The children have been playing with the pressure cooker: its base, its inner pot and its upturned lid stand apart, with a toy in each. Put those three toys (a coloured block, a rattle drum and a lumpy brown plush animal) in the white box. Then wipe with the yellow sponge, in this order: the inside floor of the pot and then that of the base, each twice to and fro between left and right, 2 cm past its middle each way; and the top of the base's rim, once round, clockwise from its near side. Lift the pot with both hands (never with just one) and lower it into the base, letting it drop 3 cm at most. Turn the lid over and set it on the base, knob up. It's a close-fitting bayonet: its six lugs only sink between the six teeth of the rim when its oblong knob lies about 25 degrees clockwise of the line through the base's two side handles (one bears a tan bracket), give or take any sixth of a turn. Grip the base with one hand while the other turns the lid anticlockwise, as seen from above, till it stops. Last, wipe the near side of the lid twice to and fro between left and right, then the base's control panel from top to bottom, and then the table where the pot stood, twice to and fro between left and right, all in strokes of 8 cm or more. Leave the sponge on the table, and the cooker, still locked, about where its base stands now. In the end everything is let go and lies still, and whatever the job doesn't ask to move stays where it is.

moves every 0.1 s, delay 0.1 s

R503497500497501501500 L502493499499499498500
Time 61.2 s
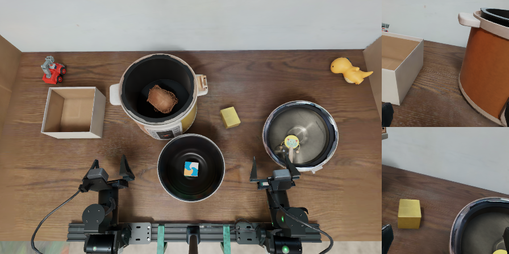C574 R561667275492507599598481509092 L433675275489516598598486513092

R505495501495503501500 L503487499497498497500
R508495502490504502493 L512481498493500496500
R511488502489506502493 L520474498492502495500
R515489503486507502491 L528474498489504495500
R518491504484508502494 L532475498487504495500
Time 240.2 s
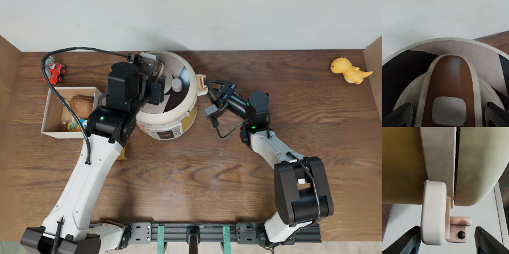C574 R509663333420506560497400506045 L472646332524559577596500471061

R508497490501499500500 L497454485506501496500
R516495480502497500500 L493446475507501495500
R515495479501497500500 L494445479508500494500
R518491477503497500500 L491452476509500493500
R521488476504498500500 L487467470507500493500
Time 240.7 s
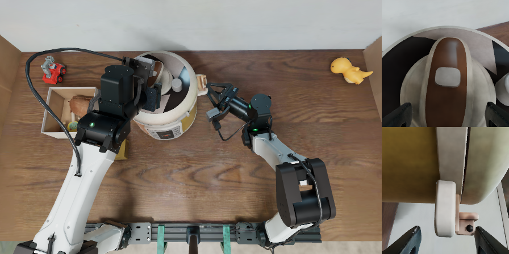C574 R511664330420507559497400508045 L471642325523562575596499471061

R523491474504498500500 L483479463504500493500
R527493472504498499500 L477488464503499494500
R529493470503497499500 L475493466503499495500
R530493468504497499500 L474496467504499496500
R530492468505497499500 L475499469504499497505
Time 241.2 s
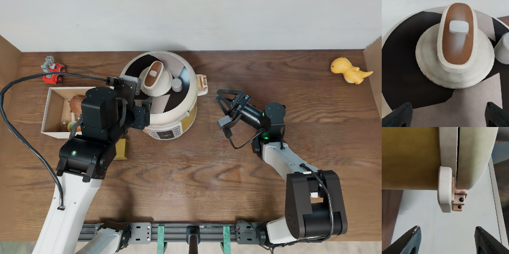C574 R520663323420507560497400507045 L463643312524563574596495474061

R528494467504497498500 L476501472505499498505
R528495467503497498500 L477503474505499498500
R520495473504497498500 L483497482506500498500
R517498476502497499500 L484499485506500499505
R516500477 L482504485506499499505
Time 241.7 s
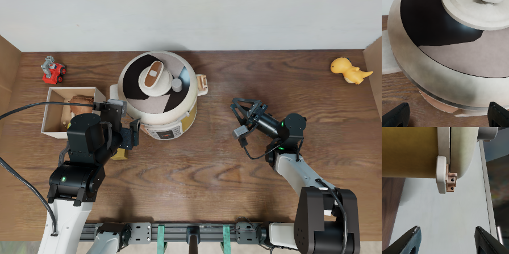C574 R531661315420505560497400505045 L454652300521566572597493479066

R518499476 L478511481504498500500
R514498479 L484502487505499500500
R509499484501499499500 L485503490506499500506
R507499489 L484508491506498501506
R508499492500501500500 L480517487504497501500
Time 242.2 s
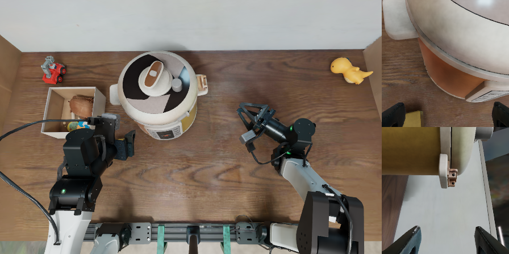C574 R536662312420506559498400506045 L446663294517568572598493484073

R507498493 L486507492505498501500
R505498493 L485507494505497502505
R504498492 L483510495506497502505
R504498492 L478518492504495503500
R504498492 L483511494504496503500
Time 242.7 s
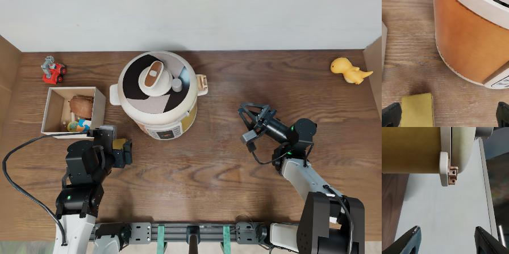C574 R537662312420506560498400506045 L440675289511570571599494490079

R504498492 L483509495504496503500
R503499493 L481507497505495504500
R501500495 L481509496505495504500
R500501497 L483506497505496504500
R500500498 L486499500505497504500
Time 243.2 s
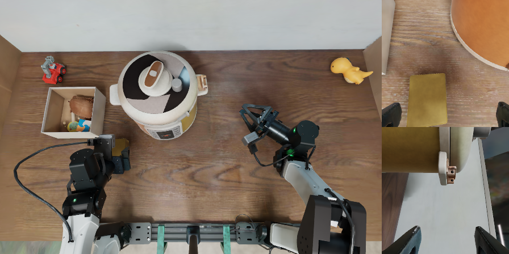C574 R538661311420505560498400506045 L434687284505573569600496496079

L487496502505497504505
L488494503506498503505
L488496503506498503500
L489495503505498503500
L490494503505498502500
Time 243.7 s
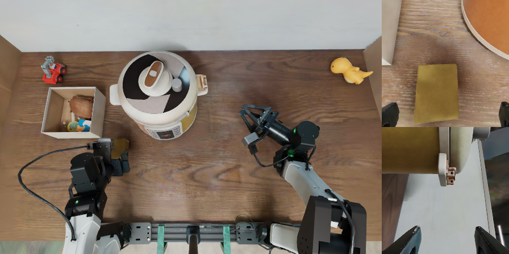C574 R538661310420505560498400506045 L432691283502573568600498500083

L490494504505498502500
L490495504505498502500
L492494504506499502500
L493492504507500501500
L494490504507500501500
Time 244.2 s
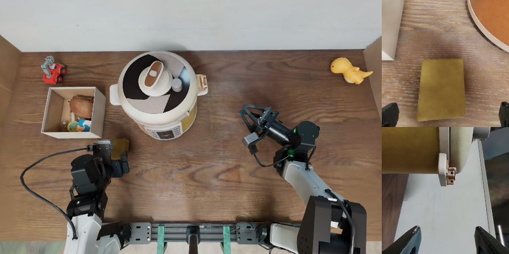C574 R538661310420505560498400506045 L430694282500573568600498502083

L495487505507500501500
L497485507507501501500
L497484508507501501500
L497484507507501501500
L498487506505501501500
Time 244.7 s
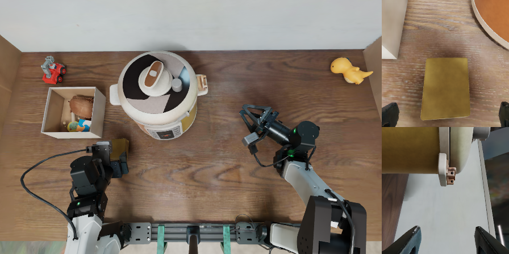C574 R538661310420505560498400506045 L429694282499572570600499503083

L499490505504501500500
L500493504
L500493503
L500494503
L499495503
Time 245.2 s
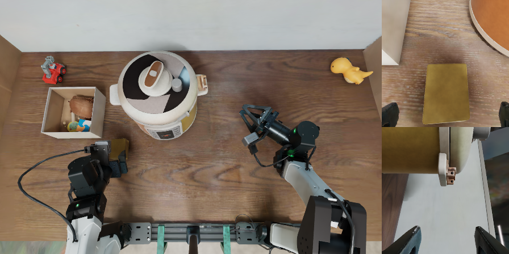C574 R538661310420505560498400506045 L429693282500570572600499501083

L499496503
L499497502
hold
hold
hold
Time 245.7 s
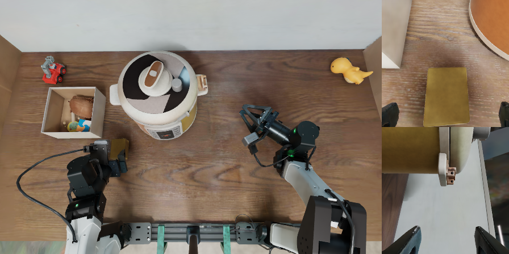C574 R538661310420505560498400506046 L429691283500569573600499501083

hold
L502509502499501500500
L504517505497502500500
L505527506496502499500
L505533504496502499500
L506538498496502499500
L508543492494502499500
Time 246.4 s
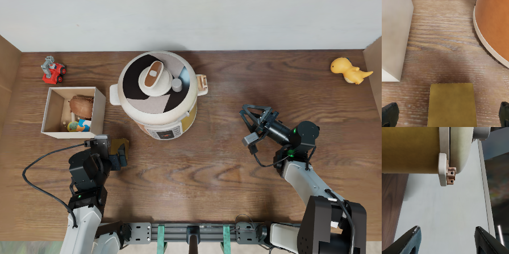C574 R538661310420505560498400506046 L427694289499566575600500501083

L509541489494502499500
L509537489495502499500
L506531489495501499500
L503527488495500499500
L503520488496500499500
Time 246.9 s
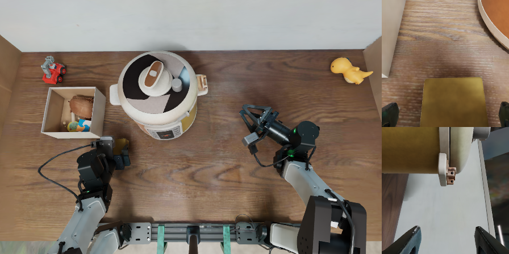C574 R538661310420505560498400506046 L427704290500566575600500501083

L505517488496500499500
L505515488495501499500
L505514488495501499500
L505514488495501499492
L505513488496500499492
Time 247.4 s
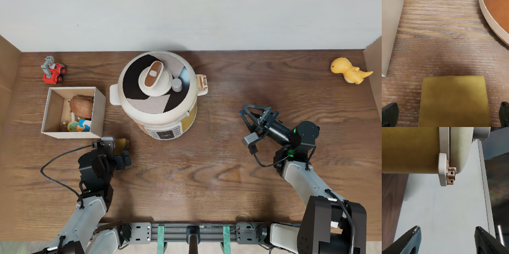C574 R538661310420505560498400506046 L427705290500566575600500501081

L504512490496500499485
L503507494497500500485
L501503497499500500485
L501502498499500500485
L501501499500500500485
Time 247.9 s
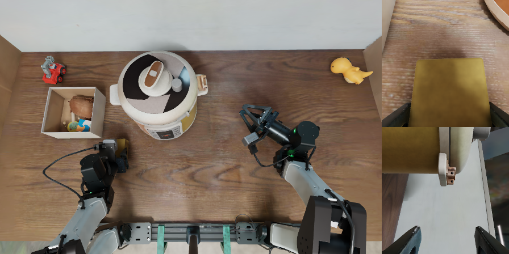C574 R538661310420505560498400506046 L428709287500569573600499501055

L500500500500500500485
L500500500500500500485
L500500500500500500485
L500500500500500500492
L500500500500500500492
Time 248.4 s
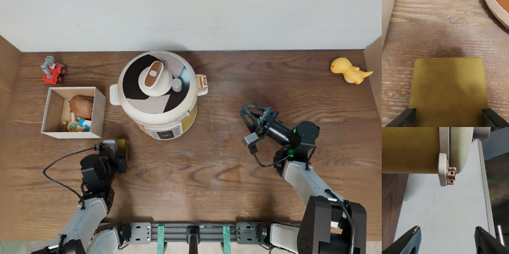C574 R538661310420505560498400506046 L428709287500569573600499501046

L498482507504500502492
L497464513507500504490
L503447515510502507490
L509435518513504509490
L518429512514506510490
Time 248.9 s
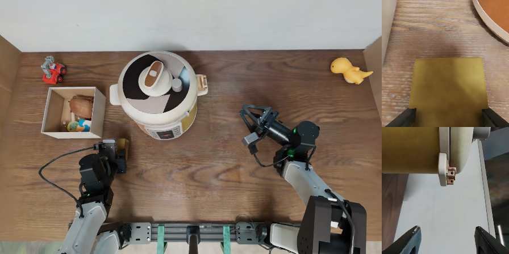C574 R538661310420505560498400506046 L430702287501568574600501498046

L522427507514507511490
L522423502514507511490
L520421498513506510490
L518421495513505509490
L517421493513504509490
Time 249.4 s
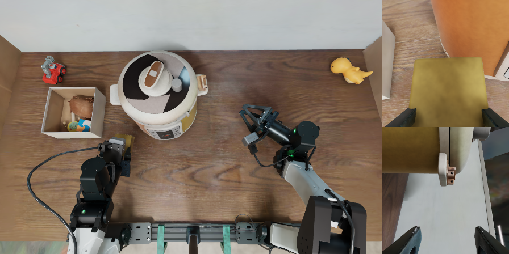C574 R538661310420505560498400506046 L442678285505560580598512485046

L519425494513505509490
L521427495513505509490
L529434500512507509490
L535440504513509508490
L534454511510507507490
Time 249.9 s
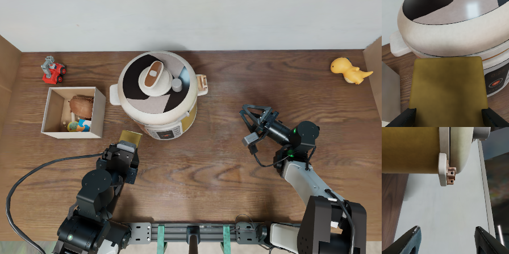C574 R538661310420505560498400506046 L456652281513549586593524472046

L530465516509504506490
L528468520509502505490
L516474514508500503490
L516478517507499502490
L521479522506499501490
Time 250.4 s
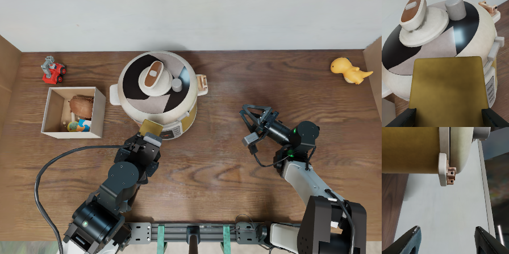C574 R538661310420505560498400506046 L470645287518546587587533464046

L522480522506500501490
L523486524504500501490
L524487525505500500490
L518485520505499499490
L516490518503499499490
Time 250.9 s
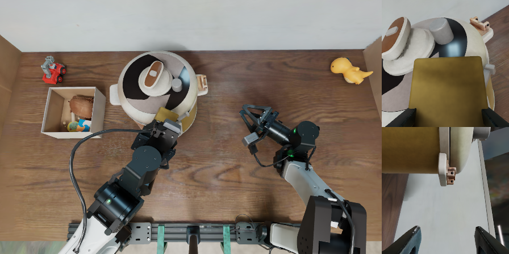C574 R538661310420505560498400506046 L481645296519545587586536463046

L515489518504499499490
L515488517504499498490
L508494513503499499490
L503495511503499498490
L501496509502500499490
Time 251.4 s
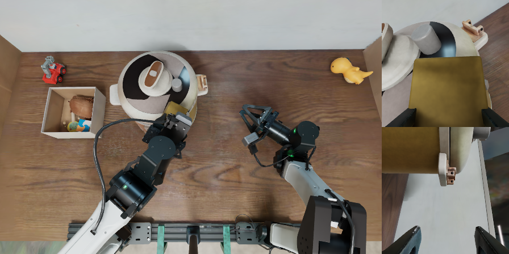C574 R538661310420505560498400506046 L487648301520545587585536462046

L500500508
L500503507
L499504507
L498507506499500500490
L496508507500499501490
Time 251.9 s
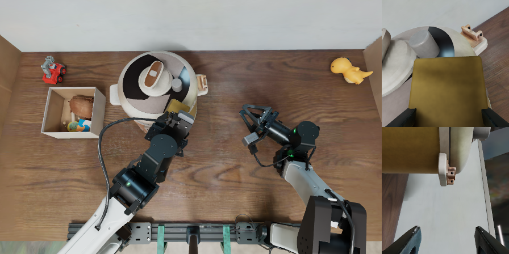C574 R538661310420505560498400506046 L488649302520544588585536462046

L494508508501498501490
L494507507
L493507505
L494506505
L494506505
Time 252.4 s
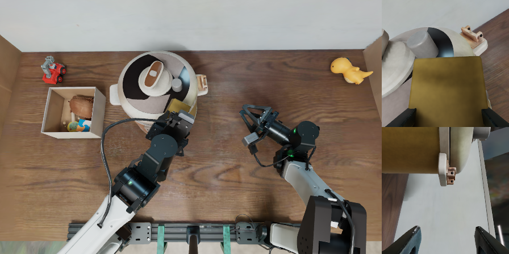C574 R538661310420505560498400506046 L488649303521542588585536463046

L494506505
L494506505
L494506504
L494506503
L495506503
L495505502
L495505502
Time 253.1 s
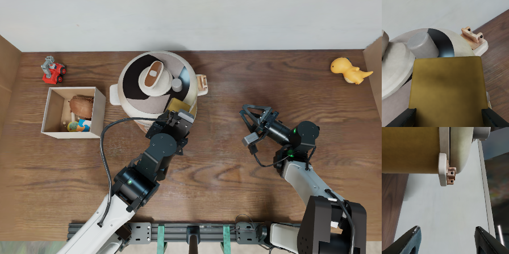C574 R538661310420505560498400506046 L488649304521542588585536462046

L495505502
L495505502
L495505502
L495505502
L495505502
L495505502
L495505502
L499501498499500499490
L504496493499503498490
L491500487501505491490
L478503482502508484490
L466503481502508479490
L463502484500507477490
L477502489498505483490
L480502493495505483490
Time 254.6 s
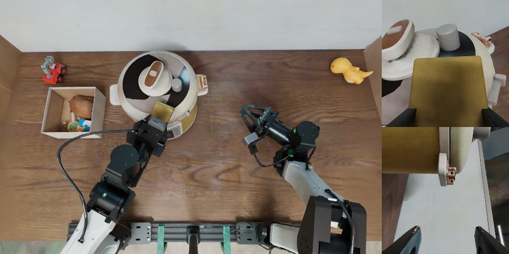C574 R538661310420505560498400506046 L475649300534530589589520459046

L477500498494505481490
L477499499495503482490
L478496504495502484490
L478492508495501485490
L474487512496500485490
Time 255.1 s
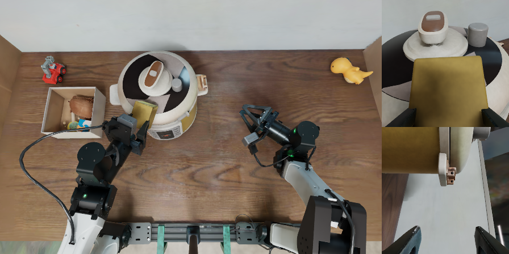C574 R538661310420505560498400506046 L462648302540527588591500459046

L480486510498498490490
L484488508499496495490
L506496499503497505490
L522502491506497513490
L524503490506497514490
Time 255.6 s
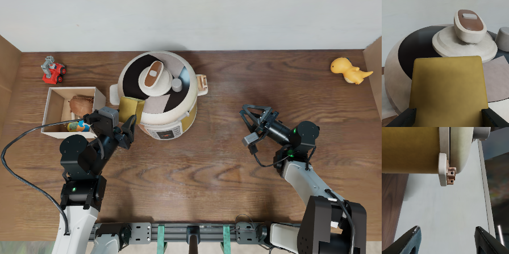C574 R538661310420505560498400506046 L454649305536528589593493465046

L533497489506500515490
L540491491505502516490
L543488490504504515490
L546489494502504516490
L549488497500503516490
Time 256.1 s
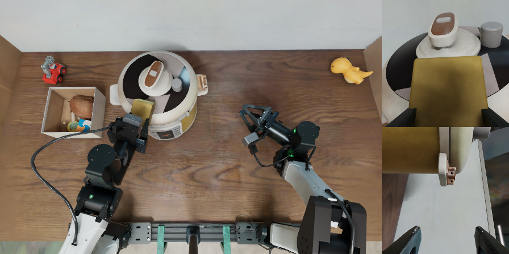C574 R538661310420505560498400506046 L465648302526528592594515469046

L547487499500502514490
L545490501499502513490
L546493503497502513490
L543494502496503511490
L534497497497504506490
